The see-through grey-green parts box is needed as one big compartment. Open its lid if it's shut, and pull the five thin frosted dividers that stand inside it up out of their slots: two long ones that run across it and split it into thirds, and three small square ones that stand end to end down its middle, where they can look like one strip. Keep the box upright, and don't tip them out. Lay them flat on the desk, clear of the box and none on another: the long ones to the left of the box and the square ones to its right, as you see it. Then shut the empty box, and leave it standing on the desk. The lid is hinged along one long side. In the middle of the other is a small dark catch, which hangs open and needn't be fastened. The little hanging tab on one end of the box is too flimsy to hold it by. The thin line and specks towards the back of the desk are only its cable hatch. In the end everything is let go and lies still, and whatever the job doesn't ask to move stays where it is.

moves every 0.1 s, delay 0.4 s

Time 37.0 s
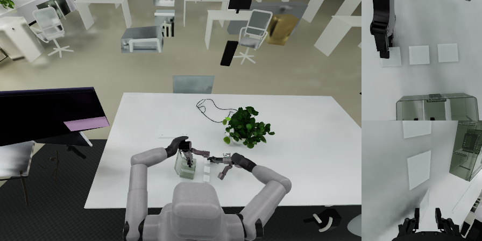C550 R565791386432566533434426514028e627695308 L525783378525597495480500402021e450690336

R512479490487508507509 L500514499499500500479
R509489486486509507506 L500506499499500500479
R506496481485508507507 L500495499500500500489
R507498481486508507505 L501488498
R506497482486507507507 L501479500
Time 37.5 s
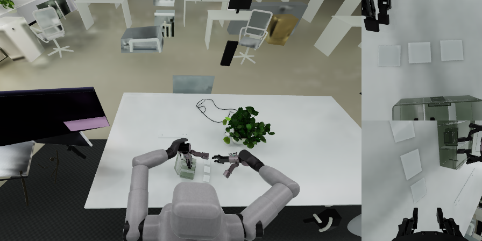C550 R573781384430565529443424533035e631691303 L525791377525597495480500402012e451694336

R506498484488506506505 L501476501e493493500
R504498490492505504500 L501480501e494495500
R503499492493504503505 L502484500
R501498492494503503505 L501486500
R501498494496502503500 L500487501
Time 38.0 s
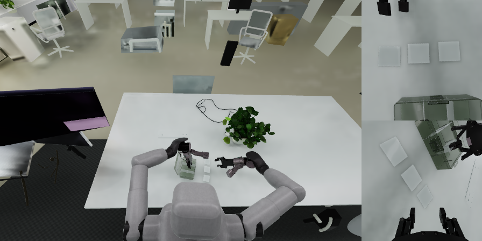C550 R576780374425562523460430559045e634690299 L525784377525597495480500402001e450692336

R501498495497502502500 L500490500
R501499496497502502500 L500491500
R500499496497502502500 L501491500
R500499496497501502500 L501491500
R501499496497501501500 L501492500
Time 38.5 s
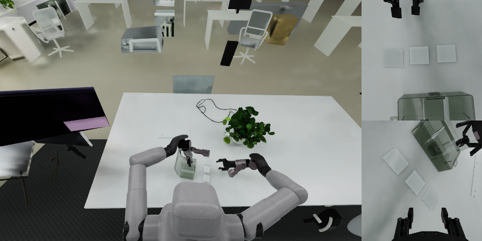C550 R578780371424561522466434567050e635689297 L525778377525597495480500402001e448689336

R500499498 L500495500
L500497500
R498498500
hold
hold
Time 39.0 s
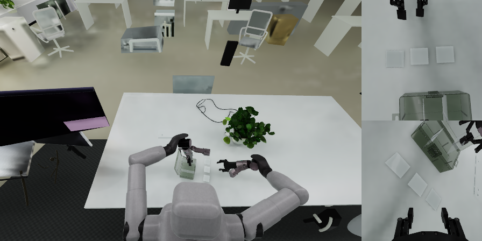C550 R579780369423560521470437571050e635689296 L525775377525597495480500402001e447687336

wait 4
L502476500507500499500
L503452501513500498500
L504439502516501496500
L502441501516501496500
L491453501516501497500
L480463502516501497500
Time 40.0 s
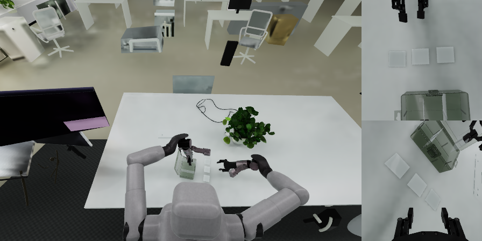C550 R578779369423560521470437571050e635689296 L526766377526596503481509402001e443683334

L469481503513500498500
L465493503511500498500
L464500503510500498500e462510479
L463502502509500498500e463512477
L464504501508500498500
